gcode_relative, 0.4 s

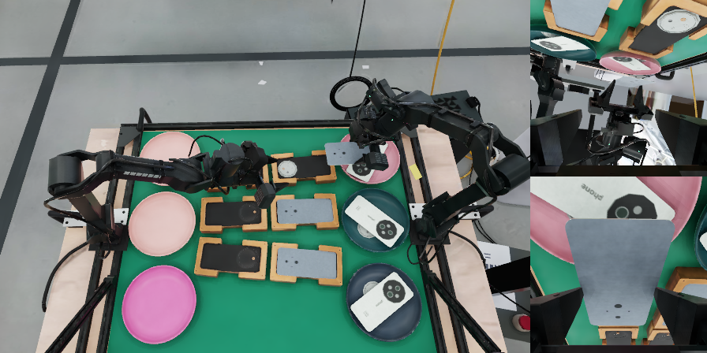R 220 -264 103, -3 42 -91, -100 -7 0, 73. L 120 -32 171, 25 -86 -44, 93 34 -15, 78. Camera -274 -6 989, 42 1 -91, -1 -100 -2

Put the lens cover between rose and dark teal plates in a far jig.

T1 G91 G1 X0.0 Y0.0 Z0.0 A0.0 B0.0 C0.0 S32.5
T2 G91 G1 X-34.4 Y11.6 Z46.3 A-14.2 B-5.0 C-4.3 S79.3
